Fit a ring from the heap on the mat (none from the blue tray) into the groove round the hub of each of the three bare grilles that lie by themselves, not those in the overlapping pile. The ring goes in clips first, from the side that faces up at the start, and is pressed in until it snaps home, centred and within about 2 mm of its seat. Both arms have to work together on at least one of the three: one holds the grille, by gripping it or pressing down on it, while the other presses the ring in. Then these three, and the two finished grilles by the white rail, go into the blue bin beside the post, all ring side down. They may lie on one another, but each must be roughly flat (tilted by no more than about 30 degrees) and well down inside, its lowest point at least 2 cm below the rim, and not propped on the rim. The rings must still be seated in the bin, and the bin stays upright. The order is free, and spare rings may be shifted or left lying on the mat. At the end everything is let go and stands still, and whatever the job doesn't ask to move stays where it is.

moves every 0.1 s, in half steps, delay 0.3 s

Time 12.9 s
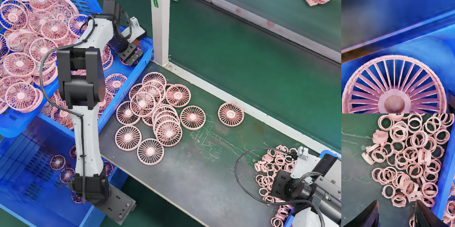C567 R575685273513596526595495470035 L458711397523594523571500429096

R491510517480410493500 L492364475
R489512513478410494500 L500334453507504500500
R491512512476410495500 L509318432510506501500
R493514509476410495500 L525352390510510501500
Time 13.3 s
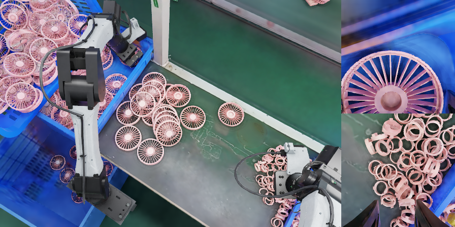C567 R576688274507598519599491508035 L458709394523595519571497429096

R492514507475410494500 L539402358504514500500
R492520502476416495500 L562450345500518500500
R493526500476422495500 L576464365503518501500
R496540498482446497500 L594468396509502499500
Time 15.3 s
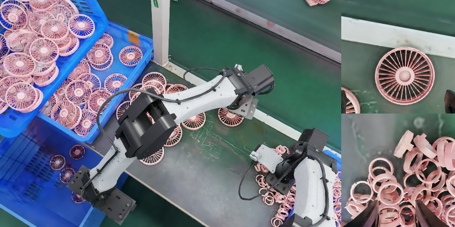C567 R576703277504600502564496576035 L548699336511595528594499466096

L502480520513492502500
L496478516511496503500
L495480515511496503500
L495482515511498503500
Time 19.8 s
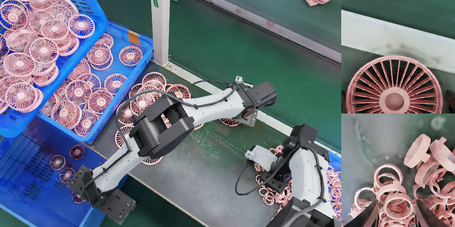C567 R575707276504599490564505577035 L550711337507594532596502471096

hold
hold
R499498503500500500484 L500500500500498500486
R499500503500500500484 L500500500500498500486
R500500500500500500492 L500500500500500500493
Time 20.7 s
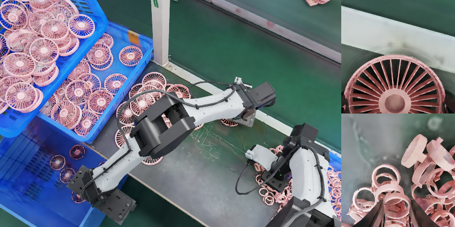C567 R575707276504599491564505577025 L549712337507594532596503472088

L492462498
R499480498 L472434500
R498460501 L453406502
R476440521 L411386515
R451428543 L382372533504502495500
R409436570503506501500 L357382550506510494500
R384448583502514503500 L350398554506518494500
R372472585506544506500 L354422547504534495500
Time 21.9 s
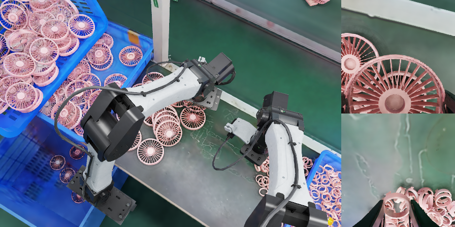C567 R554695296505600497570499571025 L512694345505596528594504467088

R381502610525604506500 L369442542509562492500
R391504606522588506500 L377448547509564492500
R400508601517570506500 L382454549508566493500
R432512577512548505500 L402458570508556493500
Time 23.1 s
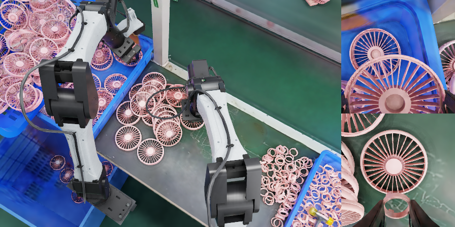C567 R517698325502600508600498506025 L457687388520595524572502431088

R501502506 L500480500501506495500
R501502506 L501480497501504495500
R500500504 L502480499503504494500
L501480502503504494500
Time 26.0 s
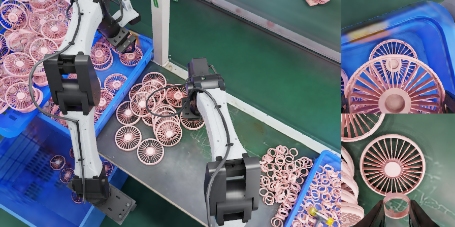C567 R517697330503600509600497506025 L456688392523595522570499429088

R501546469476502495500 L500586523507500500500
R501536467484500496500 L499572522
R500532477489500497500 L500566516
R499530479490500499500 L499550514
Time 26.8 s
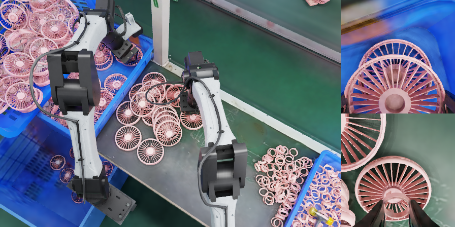C567 R516705333504600499600496505025 L456702394523594526570502429088

R498512489 L500546496491500501500
R498512489 L501538497493500500500
R498510492 L500520500
R497506495
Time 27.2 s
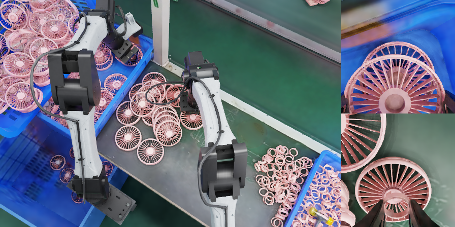C567 R516705333504600499600496505025 L456705394523594525570501429088

hold
hold
hold
hold
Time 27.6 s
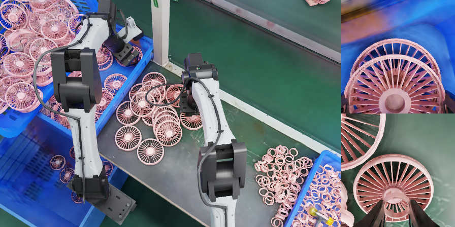C567 R516706332504600498600496505025 L456707394523594523570500429088

R498504497 L499498498500500500514
R497506495 L499498498500500500507
R497510495
R496508500
R497508502 L500476496
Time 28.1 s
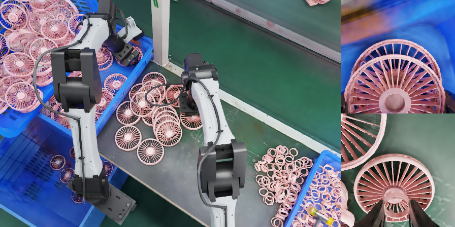C567 R516707331505600497600496505025 L456707394523594523570500429096

R499506503 L498452492
R498510501 L495408480
R499508503 L491362473
R498512504 L490352476507500500500
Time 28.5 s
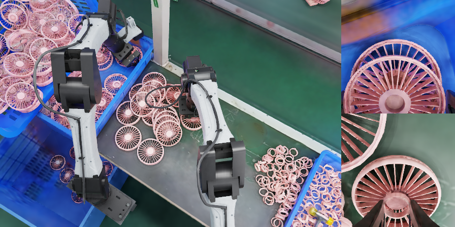C567 R516710331505600496600495505025 L456707393523595522570500429096

R499518503 L491360480509500499500
R498518501 L493406483
R498516501 L495450484
R498516501 L496474486
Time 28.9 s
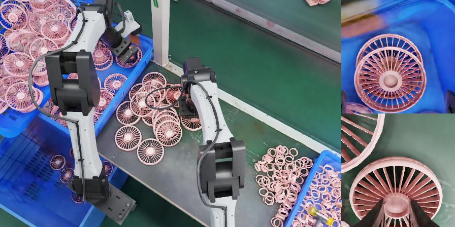C567 R516710331505600496600496505025 L455692391523594524570500429096

R498516501 L496474493
R498516501 L496474498
R498516501 L497472499
R498516501 L499474503507502500500
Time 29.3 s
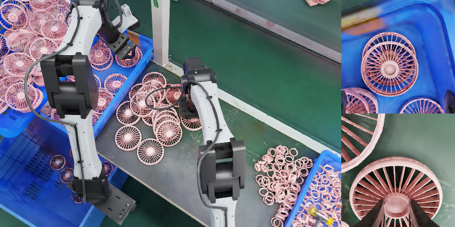C567 R516710331505600497600496505025 L455689389523595522571499429096

R498516501 L500476504507502500500
R498516501 L501482506
R498516501 L502494503
R498516501
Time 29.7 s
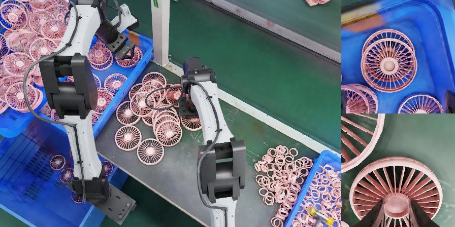C567 R516710331505600497600496505025 L454687388523595523570500429096

R498516501 L502506499
R498516501 L502506499
R498516501 L502506499
R498516501 L502506499
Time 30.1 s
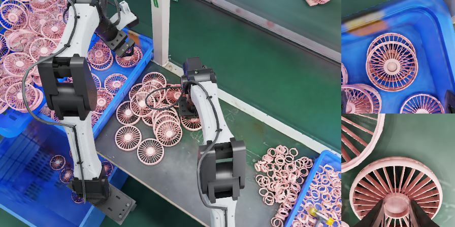C567 R516710331505600497600496505025 L454686389523594524570501429096

R498516501 L502506499
R498516501 L501506497
R498516501 L501506497
R498516501 L501506497
R498516501 L501506497
R498516501 L499506498
R498516501 L499504498
R498516501
R498516501
R507506491
R516498484
R523476472504500500500
R530456464507500500500
R535432449513502502500 L509496483499494491500
R540408458524504505500 L517492466500490484500
R532396479542520524500 L541472427501478462500
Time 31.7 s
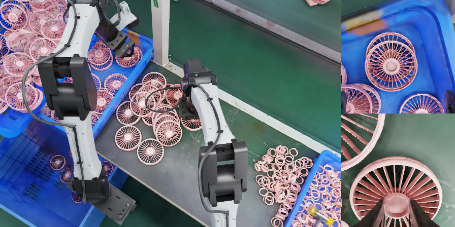C567 R516710328504600499600496505025 L454686389523594524570501429096

R521394497557536541500 L562442405508468442500
R512408500561546557500 L581420389506462427500
R504418507564550565500 L589410391502460417500
R495418512565548571500 L597418396491466410500
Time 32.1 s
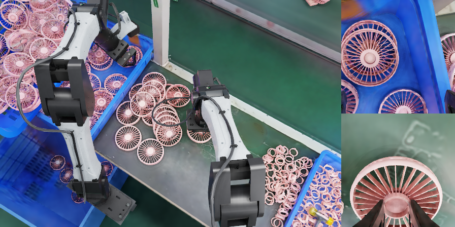C567 R523701316499600506600502497025 L459688375533592520574487434095

R493410516567546574500 L602430389478472408500
R493398516572540578500 L604436385465482409500
R496388514573534580500 L605434380454490411500
R498380508576524581500 L612432378447502415500
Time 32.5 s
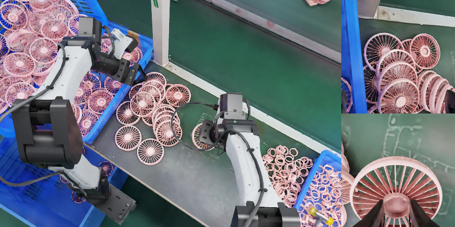C567 R525696309475592530590533473025 L471679352562575525574455450095

R499372503578516581500 L611434374440512422500
R501360490582502579500 L609438373433522430500
R503350477584490578500 L605440375428528438500
R503342470582474563500 L602442377426536449500
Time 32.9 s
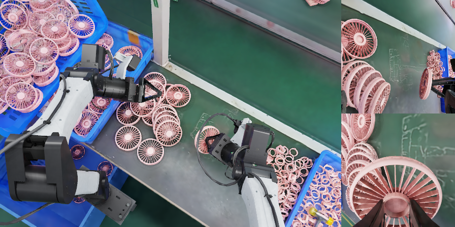C567 R527688304454567558563571467025 L487673331586550511551420469095

R502342460578462549500 L599444381423542457500
R495356461568458529500 L592448399437538468500
R491386461553460515500 L582452414448532475500
R487422470537470504500 L568452446471518482500
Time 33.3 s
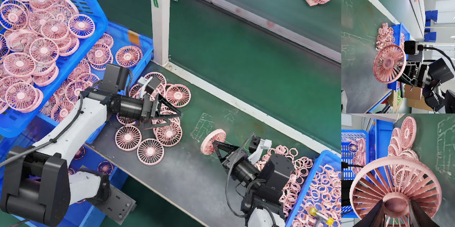C567 R531676298438527574529595490025 L505669309595525481525403496095

R490446478528480497500 L560450464489510486500
R494464485522488494500 L542456484499504487500
R498474489517494493500 L524466509504494491500
R500476493514496492500 L513478518503492494500
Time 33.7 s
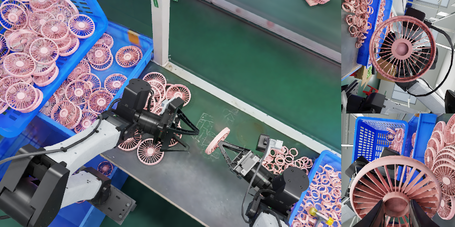C567 R531664295427508567519598509025 L516668294592512462519403517095

R501478495514498492500 L508490514502492496500
R502480496512498493500 L507494512503494498500
R501482497512500493500 L506498510503494498500
R502488499509500495500 L506498510
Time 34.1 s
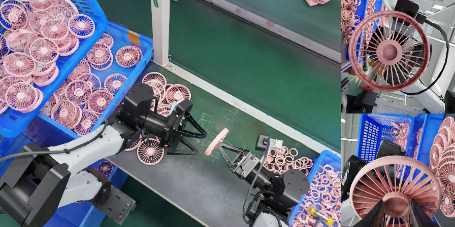C567 R531664293425506566519598512025 L518664294592509462516403516095

R500492500505500497500 L504498507
L503502505
L501500502
hold
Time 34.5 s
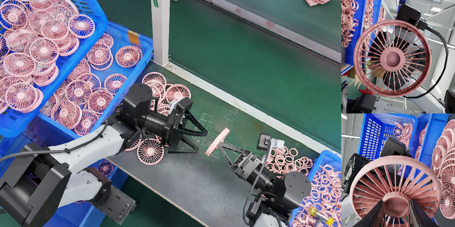C567 R530661293425505565521596517025 L519663295593508464515402516095

hold
hold
L515498486
L530496473
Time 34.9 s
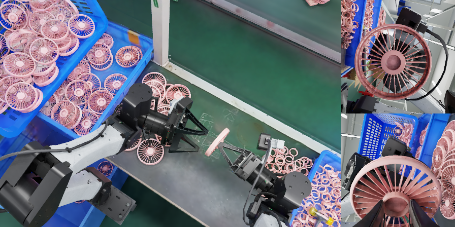C567 R530661293425505565521596517025 L519664295593508465515402515095

L541496471
L543500482
L538504510
L534506526
L533502536
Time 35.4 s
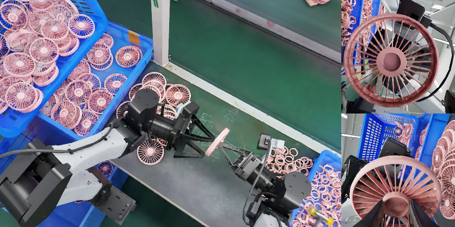C567 R530661293425505565521596517025 L524664290592509462515402515095

L533496536505496497500
L523496523
L514492512
L508490505
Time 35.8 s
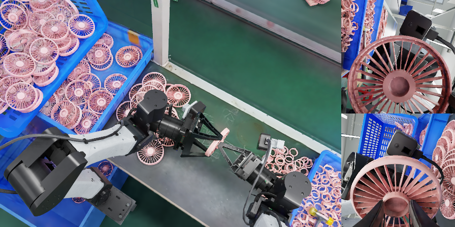C567 R531662293425505566521596516025 L529667294593510464517403517095

L506490503
L506490503
L506490503
L506490503
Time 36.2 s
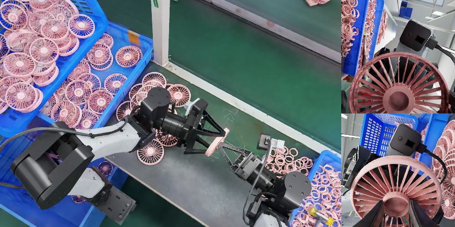C567 R531662293425505566521596516025 L530667296593510465517403517095

L504494502
hold
hold
hold
L500500500500502500486
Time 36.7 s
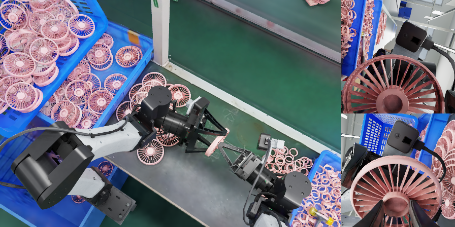C567 R531662293425505566521596516025 L531666296593509465516402515095

L500500500500502500486
L499498498499502498493
L499498498499500498494
L499498498499500498494
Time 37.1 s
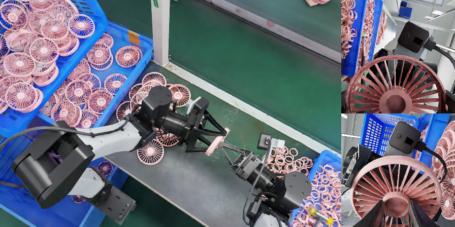C567 R531661293425505566522596517025 L531666296593510465516402515089

L498498497499500498504
R499502498498500501514
R499504498498500501509
R499504498498500501505 L496502498
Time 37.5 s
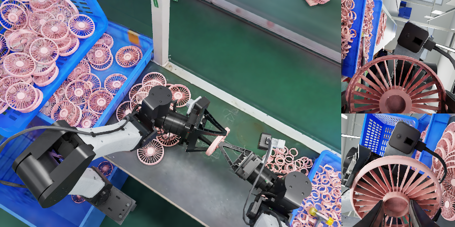C567 R531661293425505566522596517025 L531666296593509465515402515089

R499504498 L496506498
R499504498 L496508498
R499504498 L498508497
L499506498
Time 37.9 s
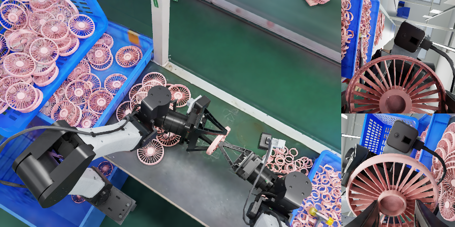C567 R531661293425505566522596518035 L531665296593508465514402514089

R513504487 L484504512
R528504477 L469502526
R547508470504514484500 L443506557515488505500
R554512470513526467500 L424510580530474508500
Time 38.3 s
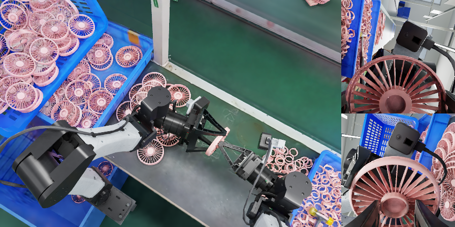C567 R531661293425505566522596517035 L531665296593508465514402515089

R556518474514532445500 L408508596549464513500
R564530483510536431500 L404508605564460518500
R569546487498530422500 L401520612569462531500
R567558484488524417500 L399532616569464543500
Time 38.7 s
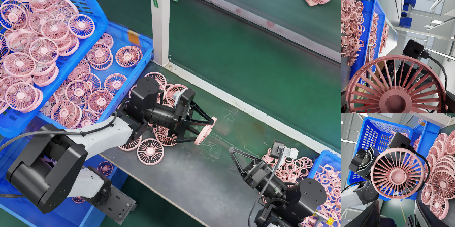C567 R539660288434509575536591520035 L519667308597514479516402508089

R562568479477510414500 L398540618567472554500
R558570473470498411500 L396544619564476562500
R556572469465484414500 L395552620559486572500
R555576467460474417500 L393554621554492580500
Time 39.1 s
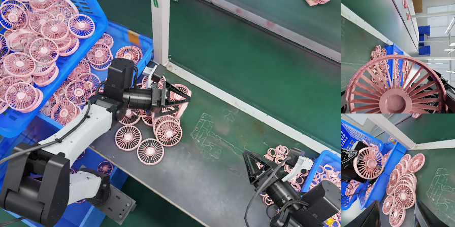C567 R550664288455531584571570513035 L503667329595530509531407480089

R551578465457462423500 L392552624550502584500
R549576462456454429500 L392550624543508588500
R549572462455444436500 L391552622532518590500
R546570459454436441500 L389552623526524591500
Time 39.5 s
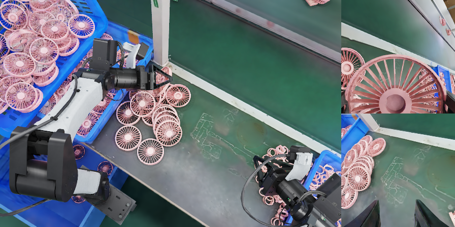C567 R559672286468559574593536512035 L488672351579554529562431461089

R541568459454428450500 L390554621516532590500
R537568457455422459500 L390556612506536589500
R533566457457416470500 L401550591496538579500
R528566458457412479500 L410546572488538570500
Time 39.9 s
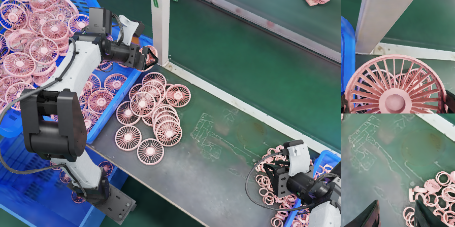C567 R569682283474581552594510532035 L473678376554576536579469447089

R519564458460416487500 L428536536485530553500
R510564457461420493500 L442530509482524541500
R489566462471444498500 L461522481483514526500
R474566469479464503500 L472512477487508517500
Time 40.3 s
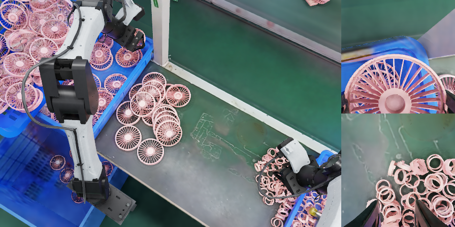C567 R578692281473593526577504564035 L462683396532589532575497433089

R469558474485482506500 L480510477487504510500
R470556481488490507500 L485506483491504508500
R479542484490494506500 L486504488491502505500
R483528487492496507500 L487506489493502504500
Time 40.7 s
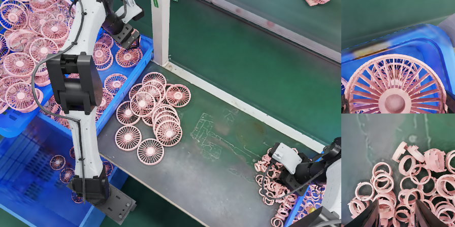C567 R578700278472595512561508579035 L459685395525593527571501430089

R486518488492498507500 L489506493495500503500
R485516486491498508500 L491506493
R483516482489498509500 L498504497
R483514482489498509500 L500502500
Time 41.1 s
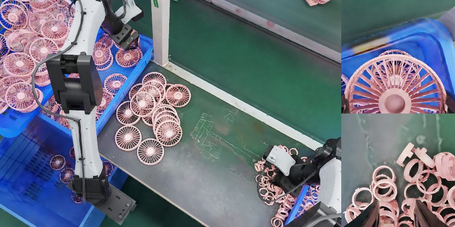C567 R577703278473596511560507580035 L458685394524594525570501429089

R483512482489498509500
R484508484491498508500
R488502488494498506500
R493500492
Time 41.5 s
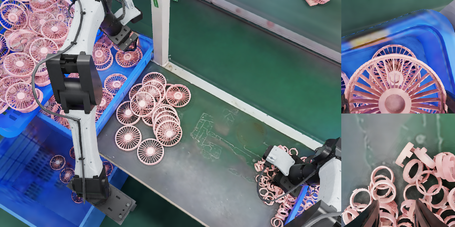C567 R576705278471595510559510580035 L457685394523594523570500429089

R498500497
hold
hold
hold
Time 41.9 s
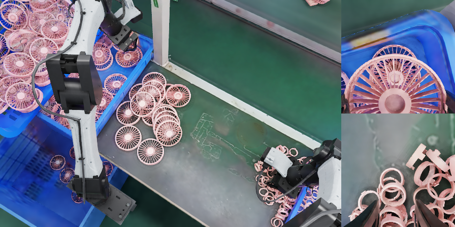C567 R575705276469595507558513580035 L457685394523594523570501429089

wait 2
R498504501499502491500 L504518502
R493508500499502482500 L506536506
R493510500499500482500 L508570509
R501502509504502484500 L509598511
R515494517510504485500 L508600509
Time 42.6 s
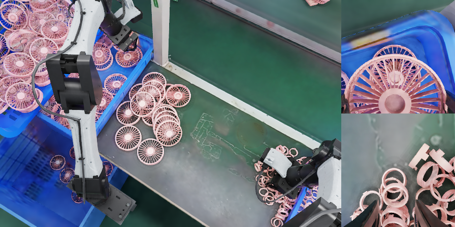C567 R573707275469595504558515580035 L457686394523594524570501429089

R514496515509506488500 L505586509
R513494513508504490500 L505558509
R512490512508504490500 L506536510
R510488513507504491500 L505522509
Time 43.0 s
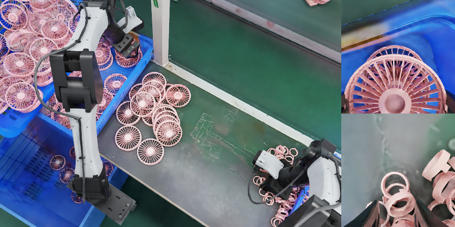C567 R572710274472596502557515581035 L457700394523595521570499429089

R509488511507504491500 L505518501
R509486511507504491500 L505516497
R509486511507502491500 L505518492
R508486509506502494500 L504518491
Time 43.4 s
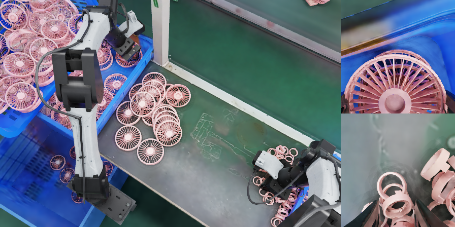C567 R572710274473596502558514580035 L457703396523594525570501429089

R507490508504502495500 L506518490
R503496505 L505514492
L504508495
L503504498
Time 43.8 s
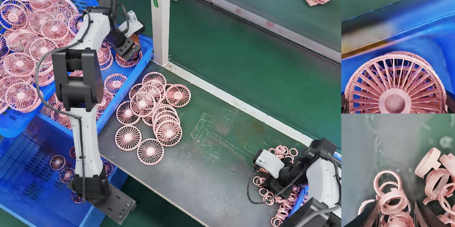C567 R573709276476597505559510580035 L457704396523594524570501429089

hold
hold
hold
R500500500499494505500
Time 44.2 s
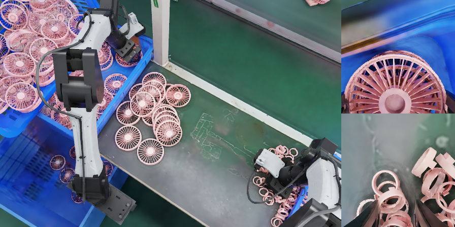C567 R573709276477597505560510580035 L458705396523594524571501429089

R499500498496490514500
R497500499493484520500
R492506495490480527500
R484514489487480533500
R480512482486480536500
R480510482487480538500
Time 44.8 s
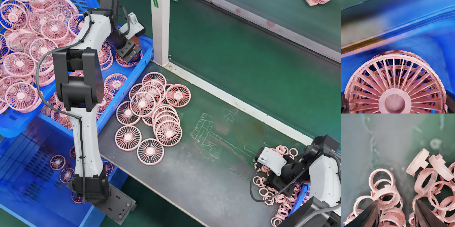C567 R574707278474596503554512583035 L458705396523594524571501429089

R481506483487478538500
R478506483489480537500
R480506482488482535500
R481506479489488528500
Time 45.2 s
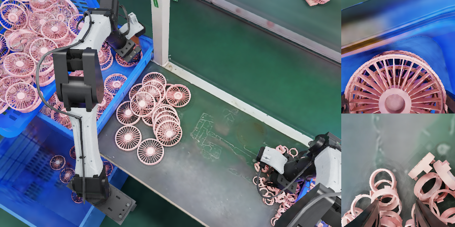C567 R574709278463593496544522587035 L458705396523594524571501429089

R483504482492494521500
R483506482492498518500
R484506484493500516500
R485506486493500516500
